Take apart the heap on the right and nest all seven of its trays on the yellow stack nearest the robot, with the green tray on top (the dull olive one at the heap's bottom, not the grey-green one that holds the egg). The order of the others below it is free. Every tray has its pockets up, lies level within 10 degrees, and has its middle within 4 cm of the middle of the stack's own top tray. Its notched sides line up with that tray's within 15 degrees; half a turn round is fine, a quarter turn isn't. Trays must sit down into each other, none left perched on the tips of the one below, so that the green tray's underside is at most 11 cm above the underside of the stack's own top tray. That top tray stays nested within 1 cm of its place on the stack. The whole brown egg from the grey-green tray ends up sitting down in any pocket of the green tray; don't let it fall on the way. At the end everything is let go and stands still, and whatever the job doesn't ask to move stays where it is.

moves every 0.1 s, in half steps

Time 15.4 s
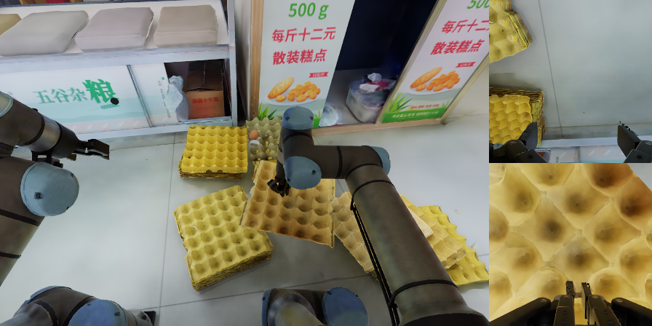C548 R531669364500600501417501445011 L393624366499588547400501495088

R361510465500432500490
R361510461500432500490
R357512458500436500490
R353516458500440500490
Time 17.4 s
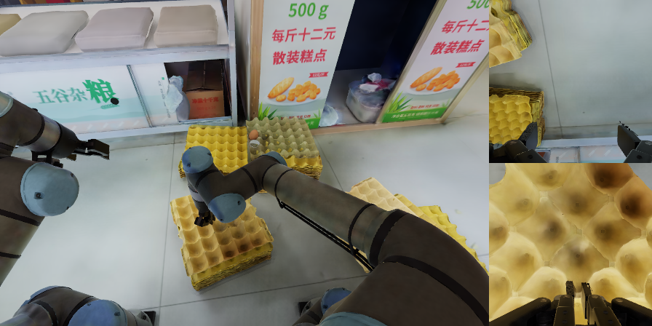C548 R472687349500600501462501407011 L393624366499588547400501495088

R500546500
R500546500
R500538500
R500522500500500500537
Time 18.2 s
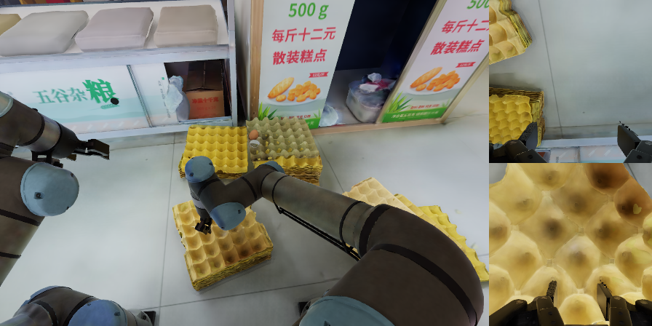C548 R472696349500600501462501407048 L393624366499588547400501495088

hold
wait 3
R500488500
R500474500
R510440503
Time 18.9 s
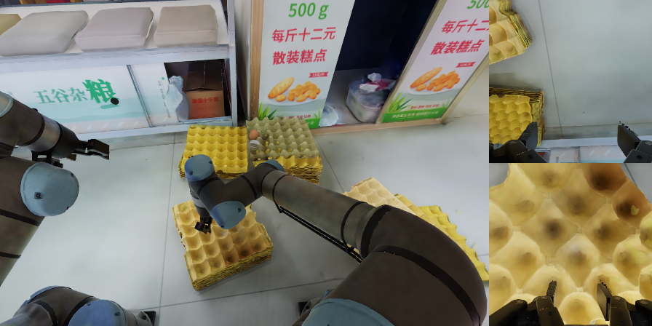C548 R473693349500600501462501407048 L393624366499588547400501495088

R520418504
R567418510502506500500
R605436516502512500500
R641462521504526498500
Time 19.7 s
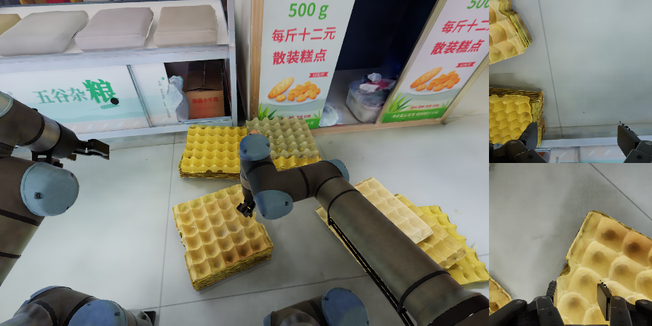C548 R513678355503600506431507428048 L393624366499588547400501495088

R647494522509562495500
R649492520509564495500
R647494520507564493500
R649492520507564493500
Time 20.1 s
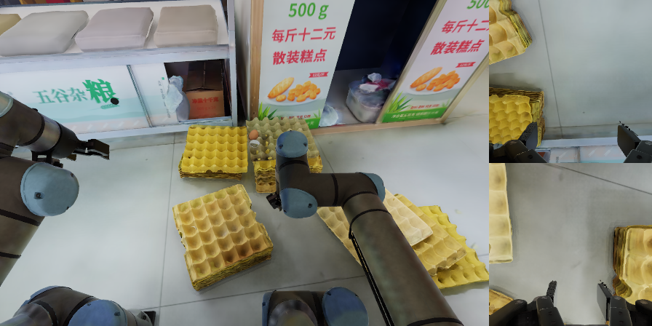C548 R540677359510599509409513461048 L393624366499588547400501495088

R647494520505564490500
R649494520505564490500
R647494520505564490500
R649494520503562492500
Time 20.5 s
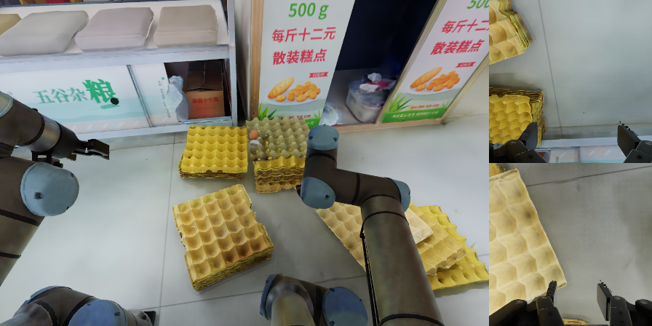C548 R567676363519598506402519501048 L393624366499588547400501495088

R649492522503560492500
R649492522501550492500
R647490522501540492500
R629492518500526496500
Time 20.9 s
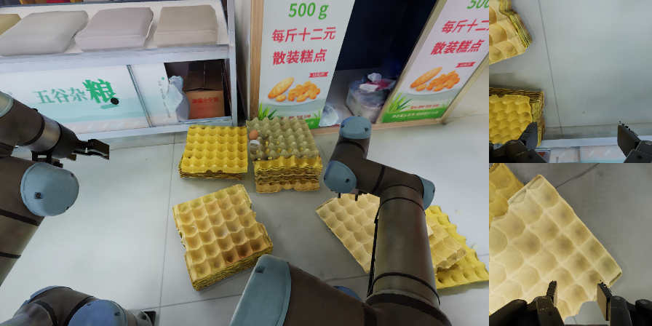C548 R594675366525597499408524531048 L393624366499588547400501495088

R613494517500516498500
R577496511500506500500
R551494509
R522496504
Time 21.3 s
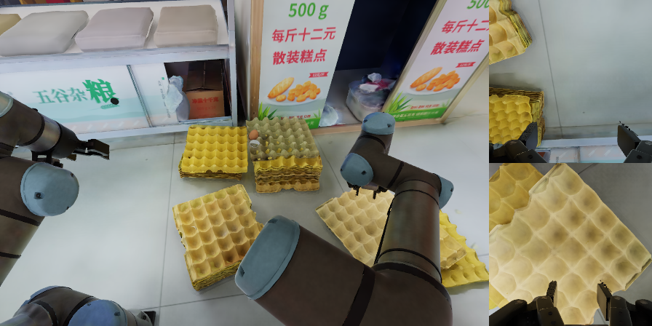C548 R608674368525597498409524535048 L393624366499588547400501495088

R510496503
hold
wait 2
R502510500
R504522500
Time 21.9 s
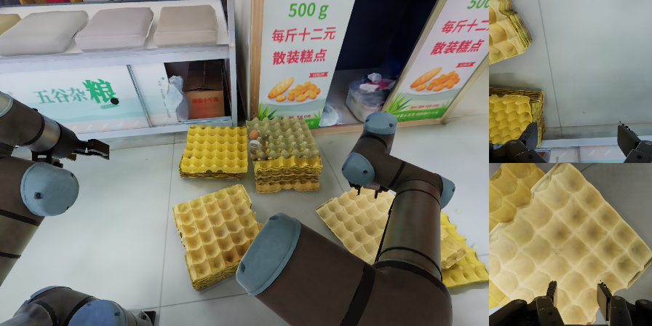C548 R609675368525597498409524535048 L393624366499588547400501495088

R512556497500500498500
R516580498
R523602494500500496500
R524606496
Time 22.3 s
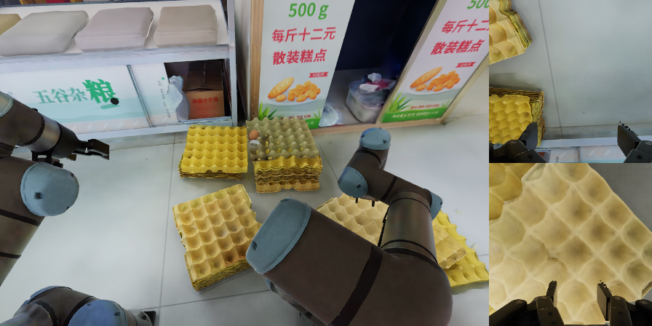C548 R612689368526596499410525535048 L393624366499588547400501495088

R522590496
R518572498
R512546499
R508534499
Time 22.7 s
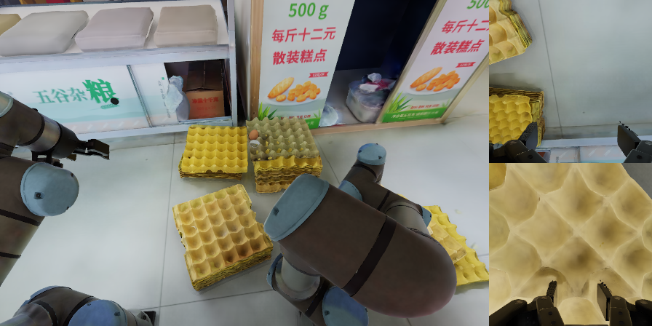C548 R615702368527596499410526535048 L393624366499588547400501495088

R504518500500500500460
R502510498500500500460
R500504500500500500460
R500502498500500500470
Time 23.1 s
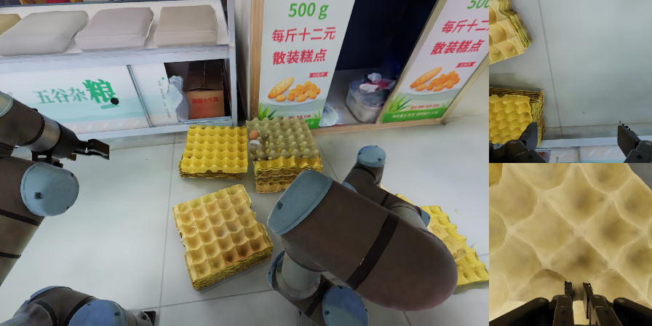C548 R616703368527596499410526535014 L393624366499588547400501495088

R500500500500500500485
R500500500500500500487
R498500500500500500487
R496486500500500500487
R494472497
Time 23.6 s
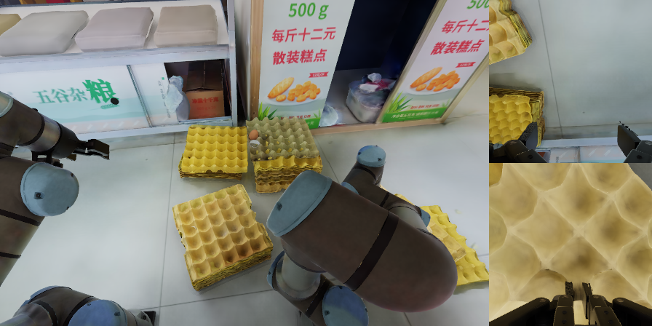C548 R615702368527596498410526535013 L393624366499588547400501495088

R486438497
R478416494
R445394489502500502490
R417390482501500506490
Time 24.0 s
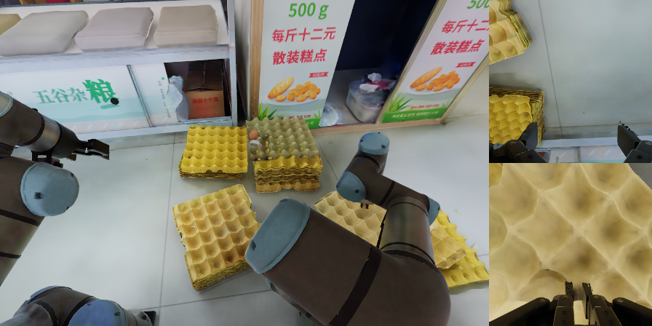C548 R609687366526597499410525535013 L393624366499588547400501495088

R387392481501496512490
R379400482500492516490
R364424495500476518490
R355442504500464520490
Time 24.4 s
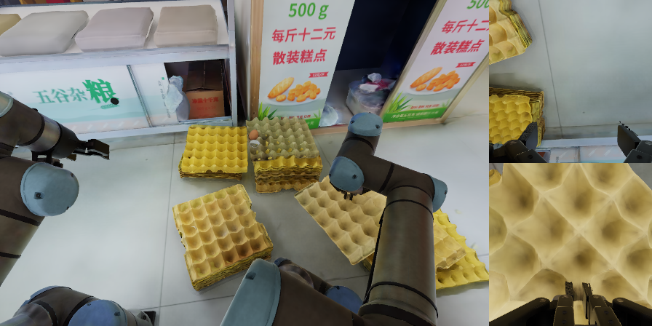C548 R586670364516599501405515527013 L393624366499588547400501495088

R350470518498446520490
R353482522496440518490
R354498518495432516490
R354500510495432514490
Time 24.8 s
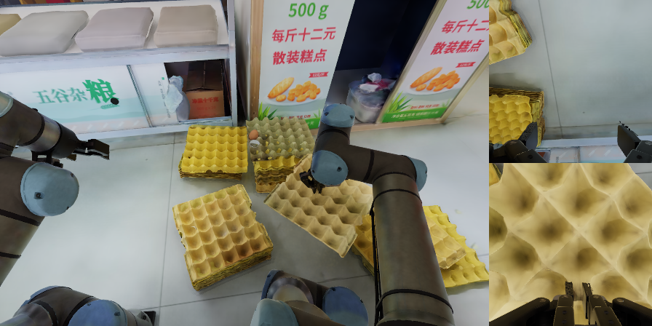C548 R559667367504600502401504488013 L393624366499588547400501495088

R354504496495432508490
R354506488498432504490
R354508476500432502490
R356508474500430502490
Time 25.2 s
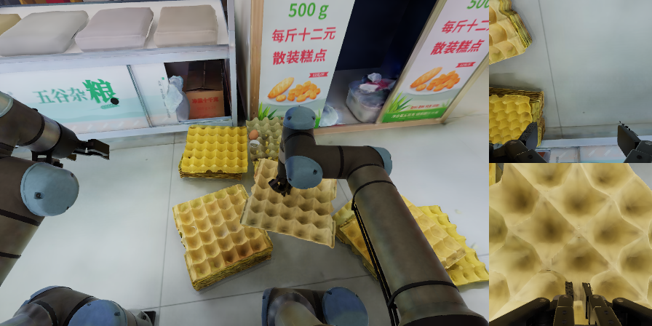C548 R532669364500600501415501447013 L393624366499588547400501495088

R357508466500432500490
R357510464500430498490
R355512458500436500490
R353514458500438500490
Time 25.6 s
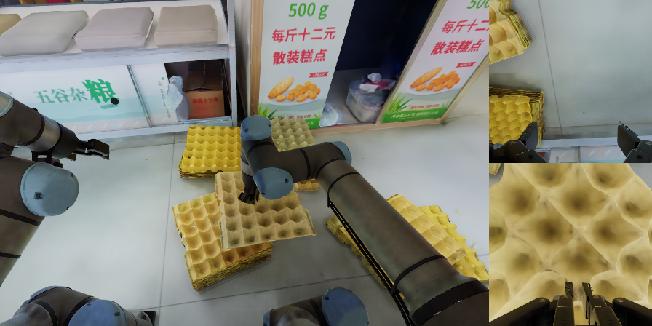C548 R505671357500600501445501417013 L393624366499588547400501495088

R351524458500454500490
R351532462502466500490
R370546470500484500490
R390552475500494500490
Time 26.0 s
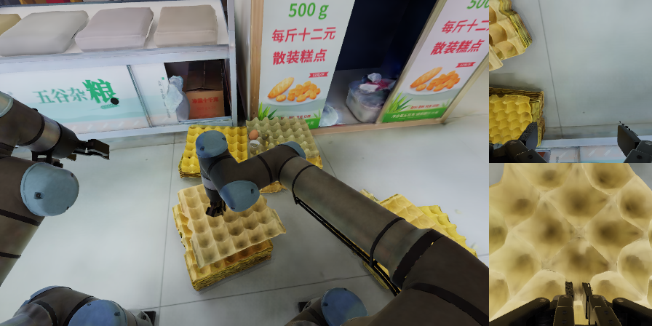C548 R480677351500600501462501407013 L393624366499588547400501495088

R429546485
R453534491
R482516498
R492508499
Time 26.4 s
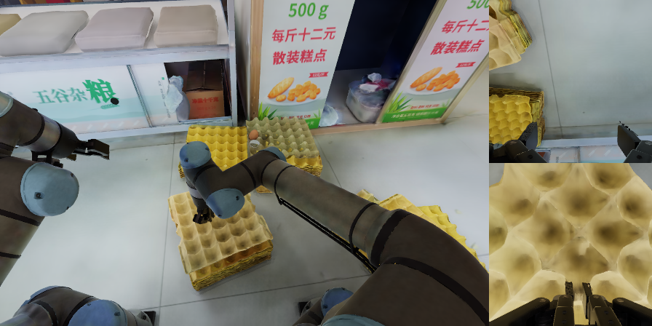C548 R472683349500600501462501408013 L393624366499588547400501495088

hold
hold
R500512500
R500526500
R500542500
